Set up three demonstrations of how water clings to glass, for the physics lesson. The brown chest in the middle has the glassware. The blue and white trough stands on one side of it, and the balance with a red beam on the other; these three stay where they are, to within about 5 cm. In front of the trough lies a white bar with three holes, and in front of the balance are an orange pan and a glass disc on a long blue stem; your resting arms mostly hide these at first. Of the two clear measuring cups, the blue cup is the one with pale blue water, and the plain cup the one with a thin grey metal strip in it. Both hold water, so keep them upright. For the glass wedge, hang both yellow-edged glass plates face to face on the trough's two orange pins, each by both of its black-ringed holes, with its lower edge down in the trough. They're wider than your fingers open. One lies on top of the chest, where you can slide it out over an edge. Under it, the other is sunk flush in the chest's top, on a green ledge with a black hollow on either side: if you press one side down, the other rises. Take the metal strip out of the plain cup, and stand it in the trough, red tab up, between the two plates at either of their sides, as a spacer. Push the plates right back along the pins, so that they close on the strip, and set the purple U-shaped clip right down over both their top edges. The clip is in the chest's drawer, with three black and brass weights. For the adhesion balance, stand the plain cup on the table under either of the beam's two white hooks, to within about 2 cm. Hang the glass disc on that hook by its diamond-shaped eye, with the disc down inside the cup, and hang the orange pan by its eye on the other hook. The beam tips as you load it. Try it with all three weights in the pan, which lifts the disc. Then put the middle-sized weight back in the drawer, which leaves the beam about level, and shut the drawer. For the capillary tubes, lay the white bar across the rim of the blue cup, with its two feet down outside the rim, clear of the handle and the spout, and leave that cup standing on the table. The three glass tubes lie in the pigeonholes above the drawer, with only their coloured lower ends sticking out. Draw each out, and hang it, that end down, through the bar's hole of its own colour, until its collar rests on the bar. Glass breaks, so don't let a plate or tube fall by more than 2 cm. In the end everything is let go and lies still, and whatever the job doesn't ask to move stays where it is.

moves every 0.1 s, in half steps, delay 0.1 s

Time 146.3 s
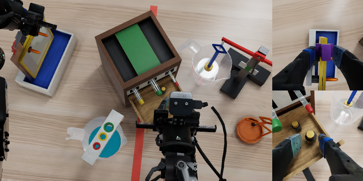C574 R523689297505556582600499494025e540647205 L446671338515589544595500468025e444625262

R501502506 L502514500
R501498504 L502512502
R501498504 L504514501
R501498504 L504512499
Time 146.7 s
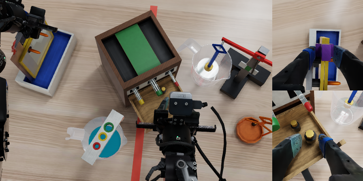C574 R523689297505556582600499494025e539647205 L446674338515589544595500468025e444625262

R501498504 L504504499
R501498504
hold
hold
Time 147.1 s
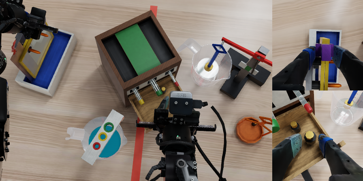C574 R523689297505556583600499494025e539647205 L446674338515588544595500468025e444625262

hold
hold
hold
hold
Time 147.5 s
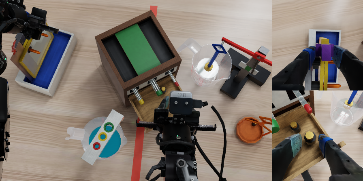C574 R523689298505556583600499494025e539647205 L446674338515588544594500467025e444625263

hold
R500500500500500498475 L500500500500502500514
R500500500500500498475 L500500500500502500512
R500500498500500500483 L498500500500500500508
R500500500500500500483
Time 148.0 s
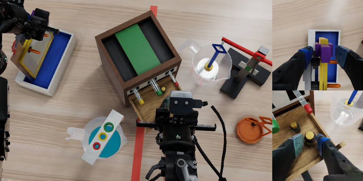C574 R523689298505556583600499494019e539647205 L447674338515589544594500466035e444625263

R500500498500500498483
hold
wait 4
R499486496 L500476502
R499474490 L502454502
